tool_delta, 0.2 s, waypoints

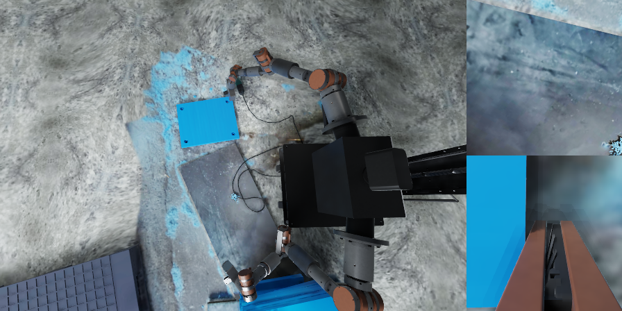R -22 1472 821, -8 99 10, -21 -12 97, 0. L -14 1137 -378, -30 96 1, -59 -19 78, 72. Camera 1497, 0 98 21, 100 0 0

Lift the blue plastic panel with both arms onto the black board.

R498493500502499500500 L500500500500500500499
